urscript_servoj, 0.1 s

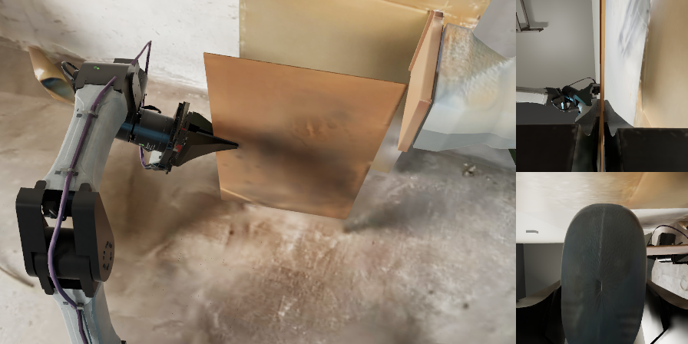R joints -23 88 113 -23 -67 94, 361 -199 535, 72 69 1, -3 4 -100, 63. L joints 12 116 101 -91 69 -72, 378 137 255, 11 -94 -34, 99 11 3, 2. Camera 3 -18 1029, 40 12 -91, 28 -96 0
servoj([-0.4065, 1.5395, 1.9658, -0.4022, -1.1653, 1.6355]) # right
rq_move(69) # right
servoj([0.2100, 2.0193, 1.7694, -1.5827, 1.2129, -1.2636]) # left
rq_move(249) # left

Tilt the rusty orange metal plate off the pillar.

servoj([-0.4324, 1.5477, 2.0888, -0.4411, -1.2325, 1.6404]) # right
rq_move(192) # right
servoj([0.2061, 2.0400, 1.7475, -1.5839, 1.1030, -1.2544]) # left
rq_move(254) # left
